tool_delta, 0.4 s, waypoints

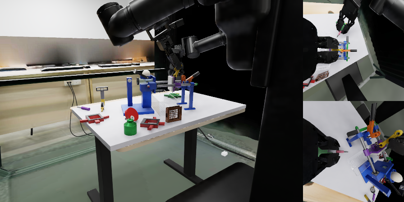R 137 238 1169, -14 85 -51, -97 -1 26, 12. L 131 99 1015, 50 86 12, 22 1 -97, 8. Camera 313, 0 26 96, 100 0 0

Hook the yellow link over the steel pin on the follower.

R500500500500500500488 L491502511500500500492
